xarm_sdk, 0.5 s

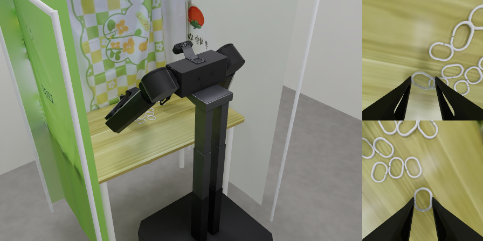R 604 -144 45, 20 28 -94, 83 -56 1, 37. L 578 86 38, 14 2 -99, 12 -99 -1, 49. Base. Camera -983 942 1216, 65 -51 -56, -62 -79 0
right.set_servo_cartesian([603.9, -143.8, 44.5, 179.7, -20.3, 55.9])
right.set_gripper_position(314)
left.set_servo_cartesian([578.1, 85.8, 38.1, -179.6, -8.2, 7.1])
left.set_gripper_position(419)
base.move(0.0, 0.0, 0.0)

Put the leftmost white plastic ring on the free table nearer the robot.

right.set_servo_cartesian([604.1, -143.9, 44.7, 179.6, -20.3, 55.9])
right.set_gripper_position(231)
left.set_servo_cartesian([580.1, 87.1, 42.1, -179.6, -8.7, 6.9])
left.set_gripper_position(278)
